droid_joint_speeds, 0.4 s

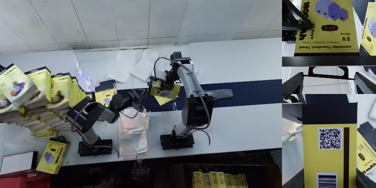R joints 1 90 79 -73 -25 -72, 295 -172 202, 9 42 -90, 96 -27 -3, 44. L joints -40 99 21 72 20 93, 270 -60 167, 49 -87 -8, -2 8 -100, 61. Camera -145 -22 968, 46 -3 -89, -8 -100 -1

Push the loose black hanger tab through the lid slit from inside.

[0.01, 0.00, 0.00, 0.01, 0.00, 0.01, 0.63, 0.00, 0.00, 0.00, 0.00, 0.00, 0.00, 0.37]
